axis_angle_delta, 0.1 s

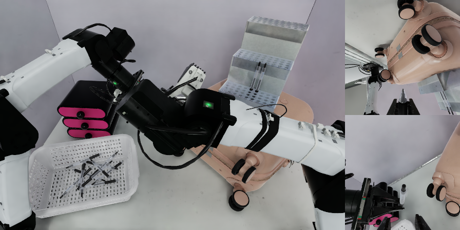R 236 28 382, 96 7 -25, -9 -81 -57, 26. L 321 85 301, -2 -67 -74, 94 -27 22, 8. Camera -176 8 685, 76 1 -65, 3 -100 2

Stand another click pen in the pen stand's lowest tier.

right position: 0.0 0.0 0.0; gripper: 2.6
left position: 0.2 0.1 -0.1; rotation: 0.68 -0.74 0.03 0.3; gripper: 0.0
